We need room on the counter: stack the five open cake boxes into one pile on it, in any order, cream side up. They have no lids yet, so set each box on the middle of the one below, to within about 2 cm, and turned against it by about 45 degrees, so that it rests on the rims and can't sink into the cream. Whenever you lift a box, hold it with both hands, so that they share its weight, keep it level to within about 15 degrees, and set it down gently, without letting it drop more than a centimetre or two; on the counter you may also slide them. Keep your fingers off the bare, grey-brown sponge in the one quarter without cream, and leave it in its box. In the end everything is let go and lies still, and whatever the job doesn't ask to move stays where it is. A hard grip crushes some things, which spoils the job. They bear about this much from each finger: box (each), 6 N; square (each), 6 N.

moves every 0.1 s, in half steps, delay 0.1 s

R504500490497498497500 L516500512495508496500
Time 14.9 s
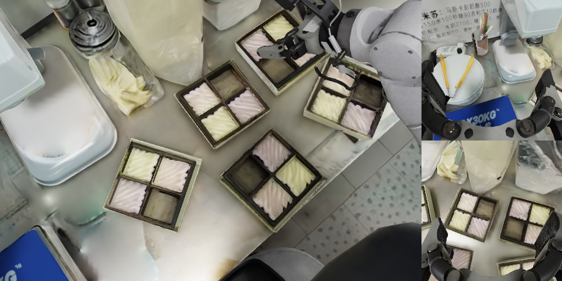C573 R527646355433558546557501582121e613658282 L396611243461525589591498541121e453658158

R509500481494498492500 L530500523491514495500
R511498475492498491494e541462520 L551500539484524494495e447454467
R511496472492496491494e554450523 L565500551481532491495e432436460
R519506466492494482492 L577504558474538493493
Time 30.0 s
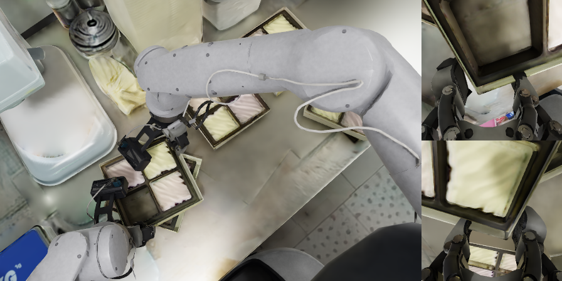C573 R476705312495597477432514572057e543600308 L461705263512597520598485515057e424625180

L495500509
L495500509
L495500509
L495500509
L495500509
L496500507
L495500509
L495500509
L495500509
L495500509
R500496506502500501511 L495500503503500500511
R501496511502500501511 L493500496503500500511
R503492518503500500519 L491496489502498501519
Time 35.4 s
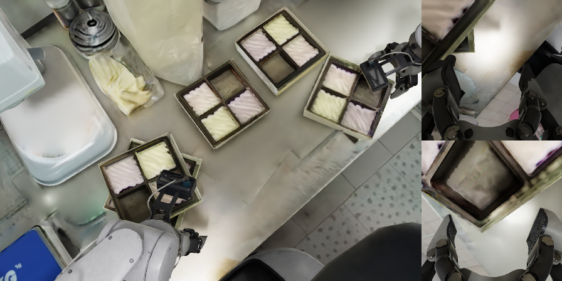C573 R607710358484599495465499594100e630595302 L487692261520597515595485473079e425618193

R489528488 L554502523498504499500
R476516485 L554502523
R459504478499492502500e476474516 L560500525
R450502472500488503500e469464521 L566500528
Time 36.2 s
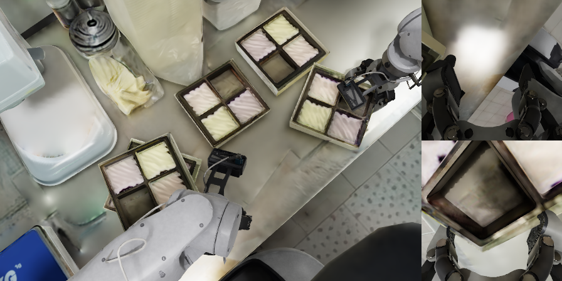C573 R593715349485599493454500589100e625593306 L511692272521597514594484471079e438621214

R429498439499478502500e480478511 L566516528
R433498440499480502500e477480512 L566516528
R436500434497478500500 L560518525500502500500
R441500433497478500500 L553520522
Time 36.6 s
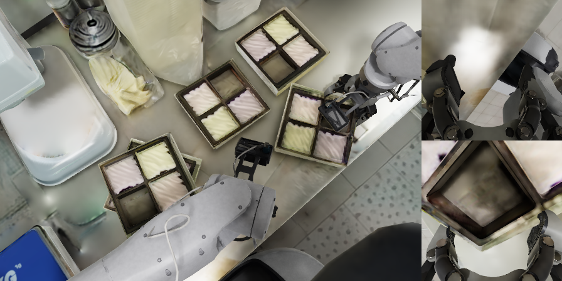C573 R580715338486599491442499581101e622590307 L524695278520597514594484471079e449624223

R446500437499480502500 L548522521
R455500442499482502500 L548522521
R465500451498486499500 L539518516
R472500460498490499500 L529514512500502500500
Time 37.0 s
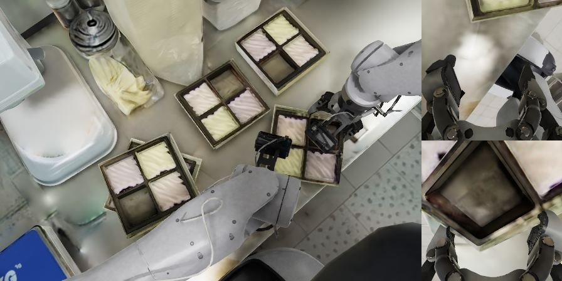C573 R571715328487599489432499574101e620588309 L533699282520597514594484470079e458626228

R490496478496504499500 L523512510
R505490488493516499500 L523512510
R523484498493532496489 L516508506
R528484501490542494489 L507504501
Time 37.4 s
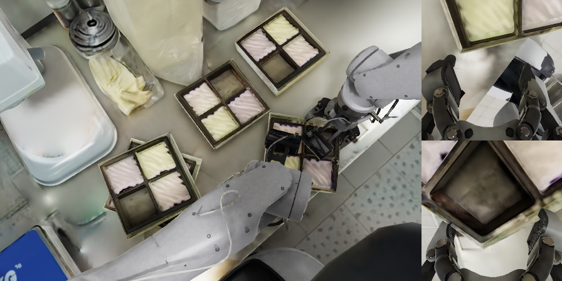C573 R571713324488598487440503580097e620588308 L538701284520597514594485470079e463627230

R530490499488546495482
R532496506490544496488e520500486
R527500505491536498493e518502489
R519500503493526499500
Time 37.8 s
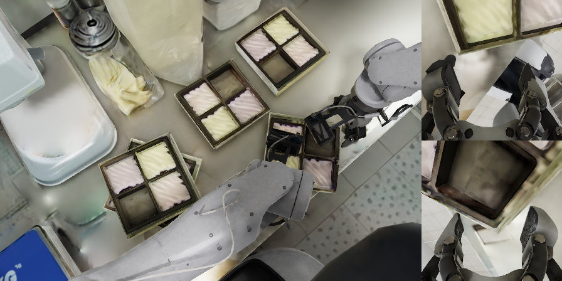C573 R576712324486597483464511593080e623586306 L538701284520597514594485470079e463627230

R511500502497514497500
R506500502
hold
hold
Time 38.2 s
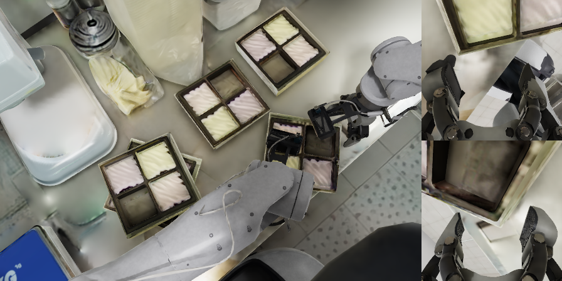C573 R578712324485597482473514595080e624586305 L538701284520597514594485470079e463628230

hold
R498500496500506500500 L491502508500508500500
R497502492500512500500 L483506514500514500500
R498504487500514500500 L472516521499512502500
R498504487500514500500 L470524519499512502500
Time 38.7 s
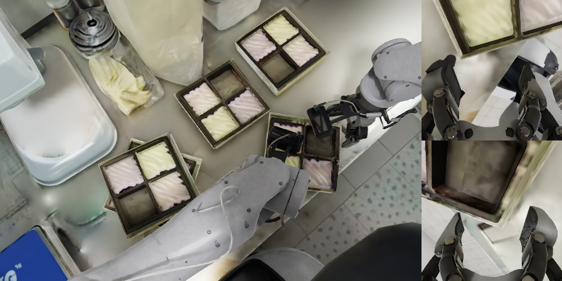C573 R577712324484597483478513597080e624586305 L537702286522597513591484463079e463627230

R499506489499510502500 L477534514499508502500
R499506492 L487542509
R500508494 L496546502
R500508497 L498544499
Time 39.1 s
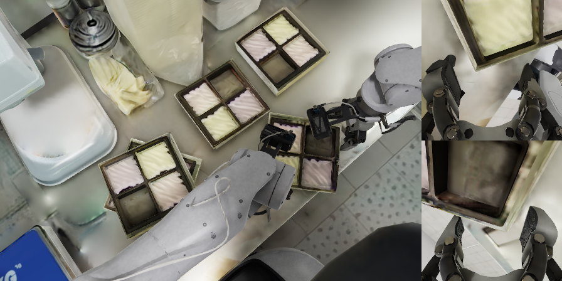C573 R577713322483597484484513598080e625586305 L533710288522597511590484458079e464629230

R497506497 L503530500
R495504496 L507518501
R494502495 L511508502e514516496
R494502492 L511504502e513514498
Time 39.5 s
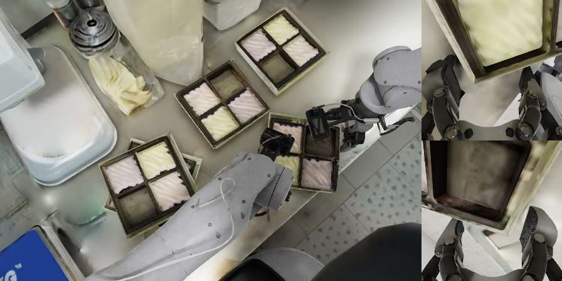C573 R577714322483597484484513598080e625587305 L534714289522597511590485458079e466631230

R495502493500500500495 L510500501500500500495
R497502495500500500495 L506500502500500500495
R497502495500500500495 L500500503500500500495
R498502496500500500495 L499502502500500500495
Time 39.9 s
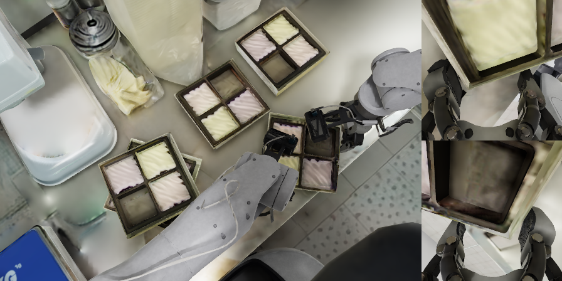C573 R576714321483597484484513598075e625588305 L536715289522597511589485458075e468633229

R498502496497500500495 L499500502500500500495
R498502499497500500495 L497502500500498500495
R500502500500500500495 L499502502500498500495
R498500499500500500495 L499500502500500500495
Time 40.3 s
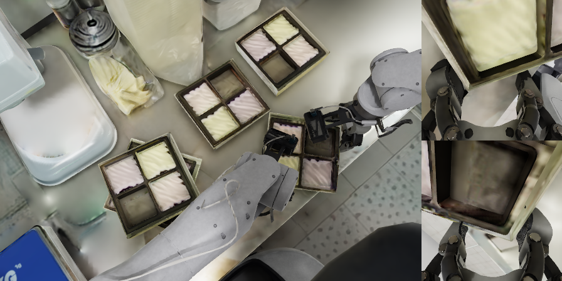C573 R576715321483597484484513598068e625588305 L536715289522597511589485458068e468633229

R498500496500500500495 L497500500500500500495
R498500499500500500495 L497500500500500500495
R498500499500500500495 L499500502500500500495
R499500502500500500495 L500500500500500500495
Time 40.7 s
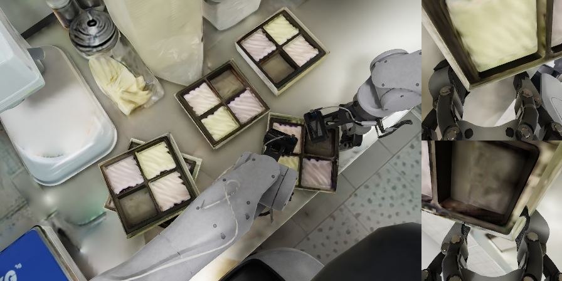C573 R576715321483597484484513598062e625588305 L536715289522597511589485458062e468633229

R499500502500500500495 L500500500500500500495
R499500502500500500495 L500500500500500500495
hold
hold
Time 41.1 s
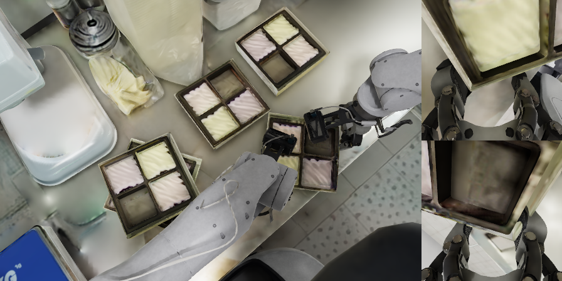C573 R576715321484597484484513598058e625588305 L535715289522597511589485458058e468633229

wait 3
R497498497 L504498501
R495498496 L504498501
R495494496 L504494501
R497492497 L504490501
R497484497 L506484502
R497480497 L506478502
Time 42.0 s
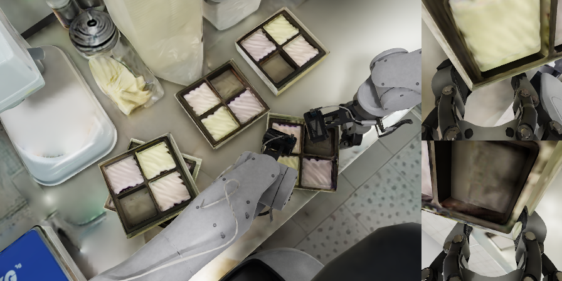C573 R576714321484597484485513598057e624587305 L535714289521597511590485458057e468632230

R497478497 L505474504
R495478496 L505472504
R497486495 L505480504
R497494495 L505490504
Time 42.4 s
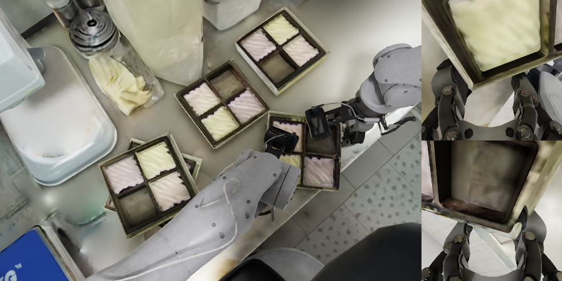C573 R576710321484597485484513598057e624583304 L535711289521597511590485458057e467631230

R497498495 L505494504
R497498495 L505494504
R497498495 L503494503
R497498495 L505494504
R497498495 L505494504
R497500495 L505494504
R497500495 L505496504
R497500495 L505496504
R497500495 L505494504
R497500495 L505494504
R497500495 L505496504
R490492494 L495488503
R481484491499502502500 L486480501
R468470491 L472466499501502498500
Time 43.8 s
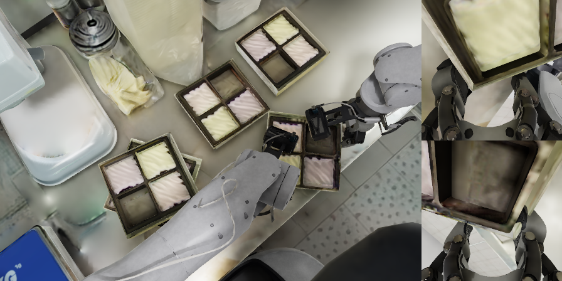C573 R575709320483597484485514598057e623581304 L534709288521597511589485458057e465630229

R461462490502502501500 L463458497
R448452490502504501500 L450448497501506498500
R441446486 L443442496501506498500
R431444485502502501500 L433442495503506500500
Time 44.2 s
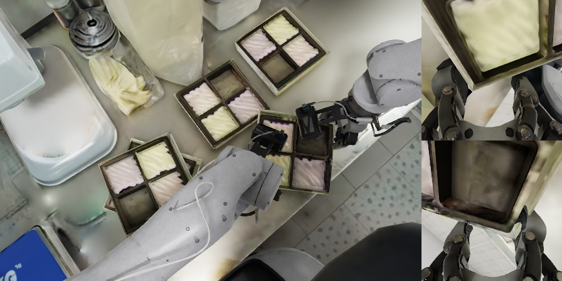C573 R566700317483597484488514598057e621577304 L524701287522597509588484455057e456626227

R428448483502504501500 L429446494503506500500
R423456482e488498508 L424454493501506498500
R421462482502502501500e483506514 L423458491
R416472478500504503500 L417468492503504500500
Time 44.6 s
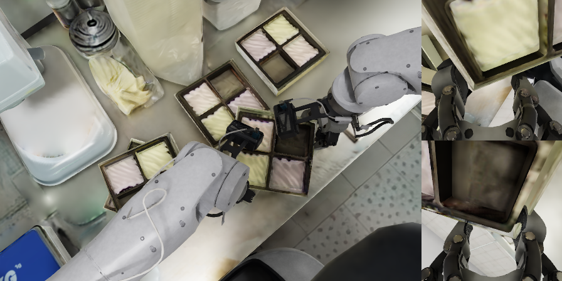C573 R551691314482597485492514599057e616574305 L509692284522597509586484452057e444620221

R415480476500504500500 L416474491503506500500e448462463
R415488476500502500500 L417484486e452464461
R413494478502502501500 L415490488500504500500
R413498478 L415494488500504500500
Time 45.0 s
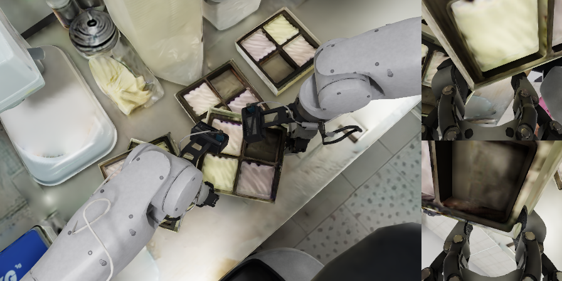C573 R535688309481597486496514599057e605574310 L491689282523597508584485449057e435614213

R410500478500502500500 L414496486501504498500
R410500478 L414496486501504498500
R411500481502502501500e422512517 L415496488
R411500481e426514513 L414496489501502498500
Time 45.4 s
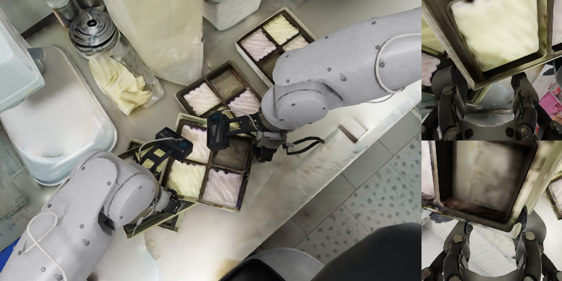C573 R520688305481597486498514599057e591574314 L476689279523597507583485446057e429612205

R409500480502502501500 L413496488501504498500
R411500481503504500500 L413496491e482478469
R409500483 L413496491502502501500e484478473
R414504484502502501500 L418502488
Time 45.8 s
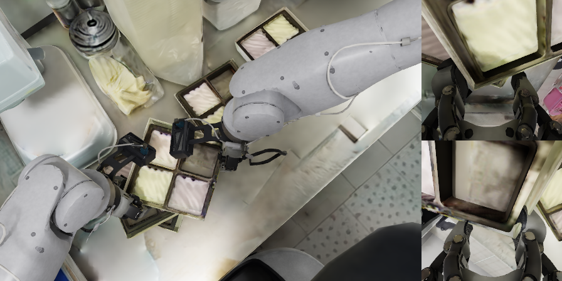C573 R504688301481597487502514599056e577576315 L458689276524597507581484443057e425610198

R421508485 L425508488500502500500
R437514488 L443512490
R448516492 L456516493
R470522498 L477524496
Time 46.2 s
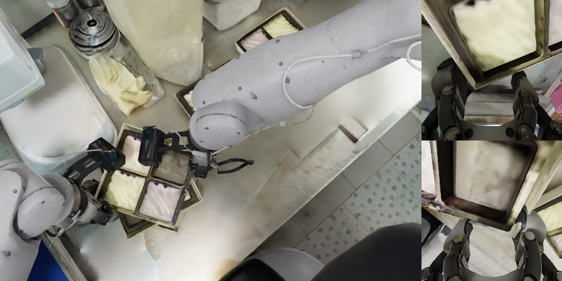C573 R491691297480597487503514599056e565579314 L445690274523597506580485442057e423609195

R486524501 L493526499
R496522502 L502522501
R497518503 L503518503
R497510503 L504510501
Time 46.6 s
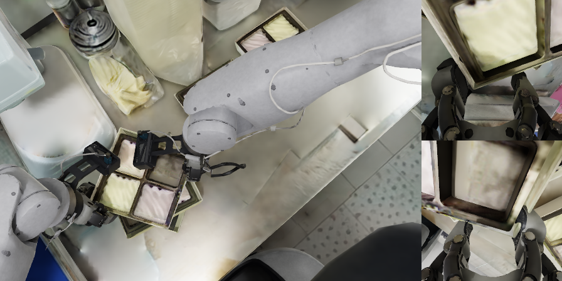C573 R488695297480597487503514599056e561582314 L442694273523597507580485442057e424610194

R497504503 L503506500
R497502503 L504504498
R497502503 L504504498
R497502503 L504504498
R497502503 L504504498
R497502503 L504504498
R497502503 L504504498
R497502503 L504504498
R497502503 L504504498
R497502503 L504504498
R497502503 L504504498
R497502503 L504504498
R500500506500500500512 L500504497500500500512
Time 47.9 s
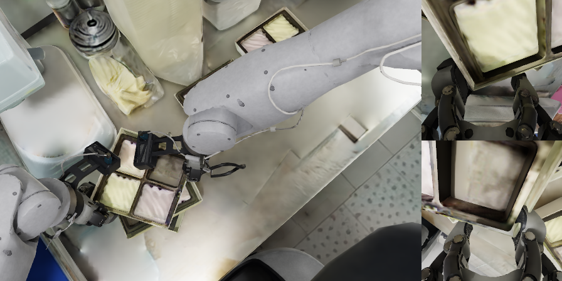C573 R488695297480597487503514599056e561582314 L442695274523597507580485442057e424611195

R505500507500500500512 L495504496500500500512
R511498509501500498519 L488498492500500500519
R514494512501500498513 L481494489499498502513
R517496526503492497508 L485486493499498502508
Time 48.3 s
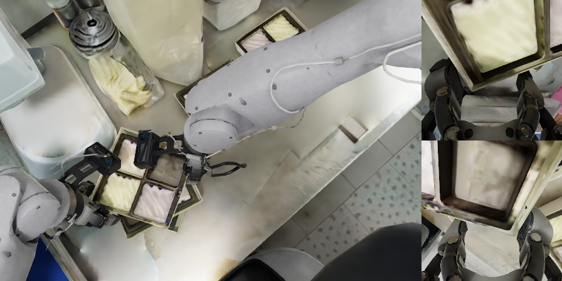C573 R489694297479597486502514599074e562582314 L442695273524597507580485442075e423610194

R519500540504482495500 L493478496
R519504564507472492500 L497472497
R521504579508464491500 L497470497
R524502597511456491505 L505466494500496500500
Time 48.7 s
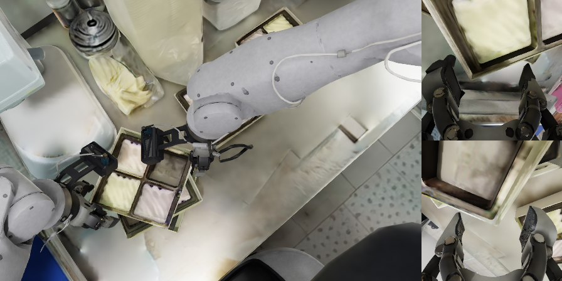C573 R492694304484598484485513598079e563581314 L442690272524597507580484442079e423608193

R529504604512450489505 L513464491500494500500
R531504608512448489505 L522468487500492503500
R531504608513448491500 L527474484500492503500
R529504610515450492500 L540484479500490500500e493480483
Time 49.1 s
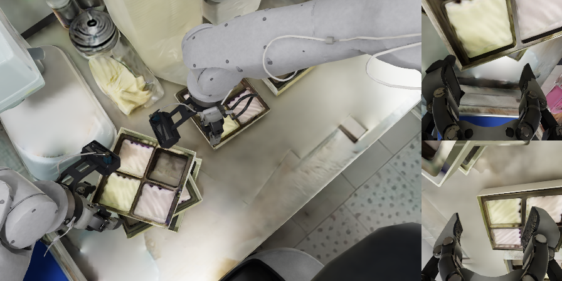C573 R497694325497599487446509584085e561584314 L448684270523597508582484446079e421605190

R529504607514450493500 L547492477500488500500e493482483
R529512604515448495505 L545500473499490502500
R527518603514448496505 L543502474499492502500
R530524600513450498508 L539502476499492502500
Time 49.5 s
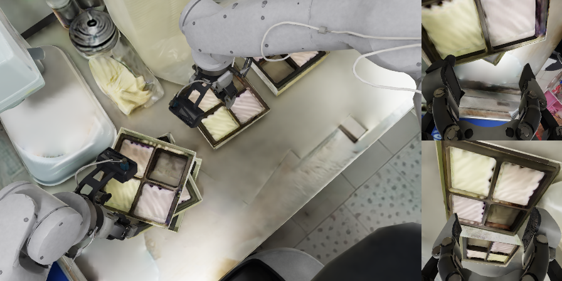C573 R502695344502600496418504556089e560589315 L458682266523597510586485452079e421604188

R533526605515450497506 L538502477499492502500
R531526596515452497500 L530504481499492502500
R526526586511456499500e474522493 L523504486500494500500
R525520569510468498500e469514489 L517504486500494500500
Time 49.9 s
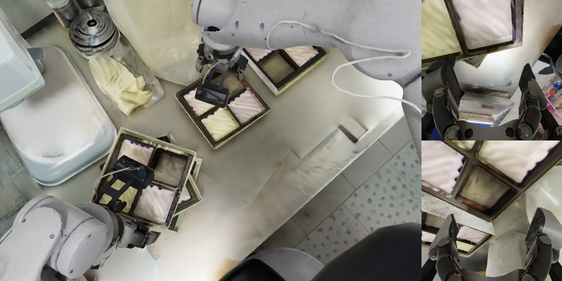C573 R506699359501600503404500529095e558593315 L465682263522597511588485456079e420604187

R523512559511476496500 L515504486499494502500
R511506533507488498500 L508502491
R508504518505496497500 L498502496
R502500510 L494504498
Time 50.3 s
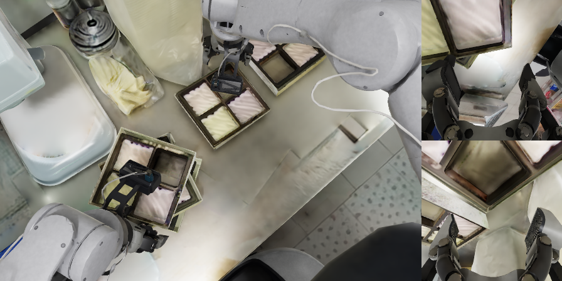C573 R509702367501600507401500515095e555595314 L468682262522597512590485458079e420604186

R504500511 L494504498
R504500511 L494504498
R505500510 L494502498
R502500507 L496502499
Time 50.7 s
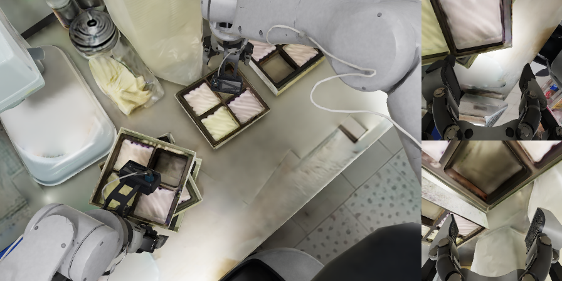C573 R509702367502600508401500515095e554595314 L468682262522597511590485458079e420604186

hold
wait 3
R501514498 L507500501500496500500
R501530496 L516500503500490500500
R499546492 L526500504501490498500
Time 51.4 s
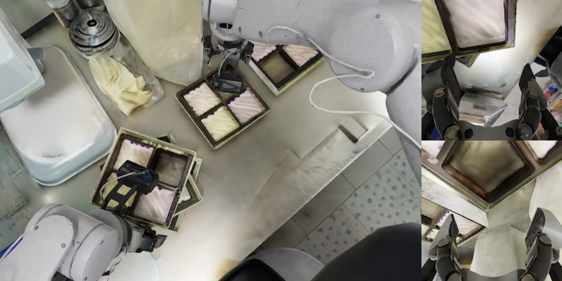C573 R509703368502600509401501514095e554596314 L468683262521597512591485462079e420604187

R497552495 L529498506501492498500
R497546492 L535498509500488497500
R498538490e481524491 L543496511501482498500
R497524479e487498494 L547498509500482500500
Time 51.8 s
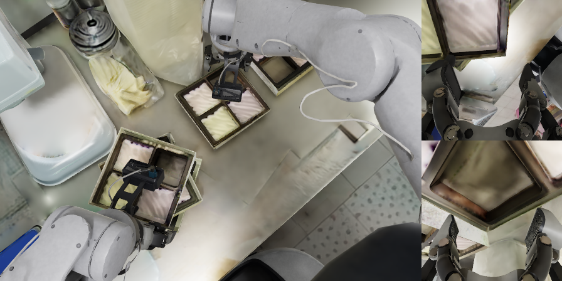C573 R509712367502600509401500515095e552602314 L472683263520597514595485471079e421605189

R505512473 L550496509501482498500
R514504456 L553498512501480498500
R523500446 L558500513501478498500
R533500428 L563500512500478497500
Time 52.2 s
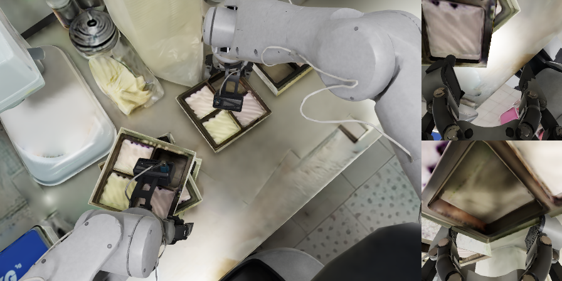C573 R511715362502599511401500514095e553599314 L481683265516597517598486488079e423608195

R538500419 L562500511500478497500
R540502413e527448502 L563504512501480498500
R539500415e526454501 L565510514501482498500
R542498418 L568514513500482497500
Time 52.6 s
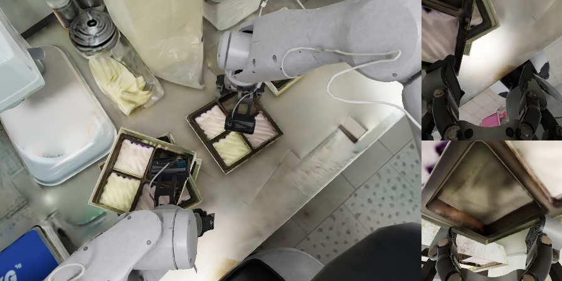C573 R518715346501599510401500514096e559589315 L494685268513597520599486507079e428610204

R543500416 L562516514501480498500
R527500447 L543508508501490498500
R524500454 L526516512500488506500e538390570
R526498451 L534528516499486507500e552426571
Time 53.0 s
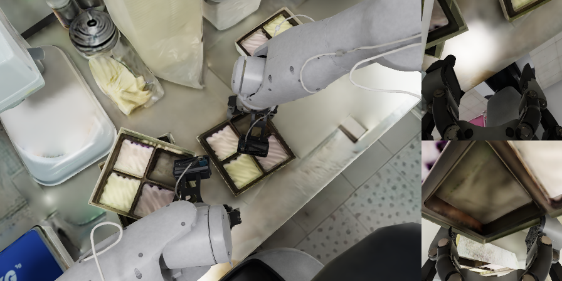C573 R524715336502600510401500514096e563584315 L504687270515597521597482515079e433606213

R529500445 L551532515500490506500
R524502454 L556532514500490503500
R515498476494512500500 L553530512500492500500
R512496489489522498500 L546530511500492500500
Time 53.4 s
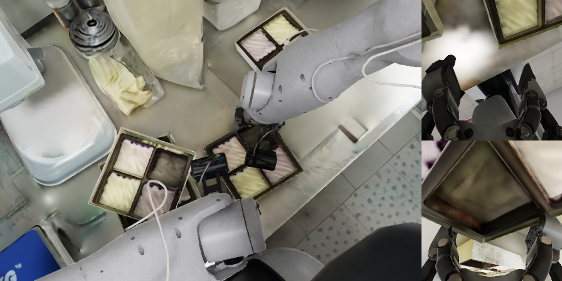C573 R528715328502600509401500516096e566582315 L513693273510597523596484524079e444599225

R510492504484534500492 L544530507500492500500e548506536
R505490510482542503492 L546528508499494502500e549506535
R511490512478552504473 L536520507499496502500
R509492513476558506477 L529516506
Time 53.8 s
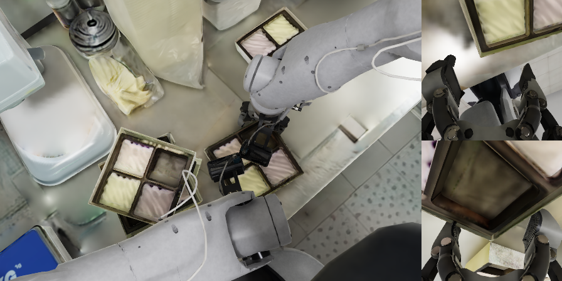C573 R531713328502600494411505545081e571583317 L522699275508597523594485530079e453601232

R514496517478552504485 L526514504501496498500e530494518
R519498521479544503500 L526512504e534484519
R520500520483532501500 L512506505
R518500519487524500500 L505502504
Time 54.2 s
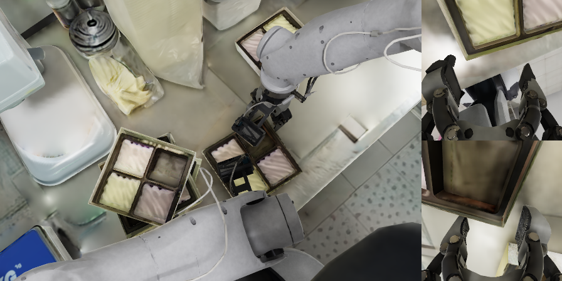C573 R534712331497598481427510567066e576586318 L526701276508597523594484532079e457600234

R509500508493512499500 Le513480506
R505500504 Le513480506
R500500497
hold
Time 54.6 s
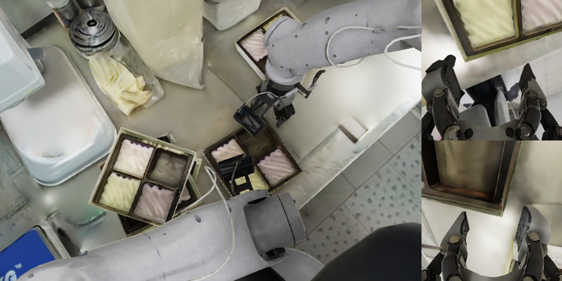C573 R535712333495597478432513572066e577587319 L526701276508597523594485531079e459598235

hold
hold
hold
hold
hold
